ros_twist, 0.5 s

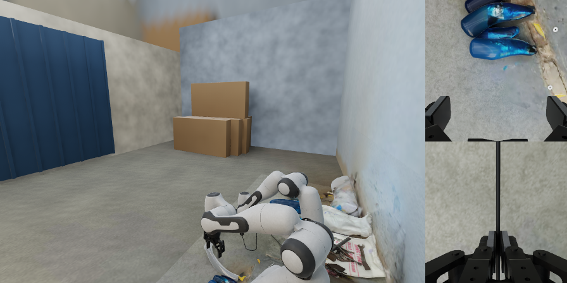R 528 -222 102, 1 3 -100, -62 -78 -3, 5. L 330 230 314, -1 0 -100, -100 1 1, 85. Camera -385 840 1116, 75 -63 -21, -64 -76 0

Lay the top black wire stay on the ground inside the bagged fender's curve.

right_twist: {linear: {x: 0.043, y: 0.082, z: -0.059}, angular: {x: 0.00, y: 0.00, z: 0.03}}
right_gripper: {position: 0.000}
left_twist: {linear: {x: 0.000, y: 0.000, z: 0.000}, angular: {x: 0.00, y: 0.00, z: 0.00}}
left_gripper: {position: 0.085}
